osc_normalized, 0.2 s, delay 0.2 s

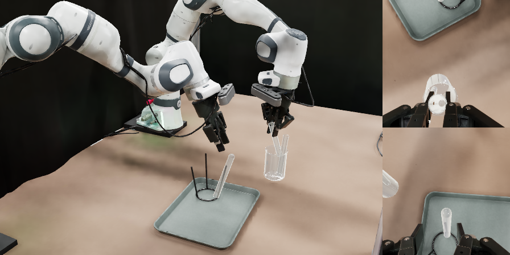R 472 88 203, 42 8 -91, 17 -99 -1, 53. L 575 283 197, -15 3 -99, -89 43 15, 21. Camera 954 -1038 767, -43 82 -38, 88 47 0

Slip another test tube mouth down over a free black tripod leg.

[-0.015, -0.055, 0.103, 0.111, 0.126, 0.089, -0.19, -0.095, -0.041, 0.128, 0.058, -0.125, -0.097, 1.00]
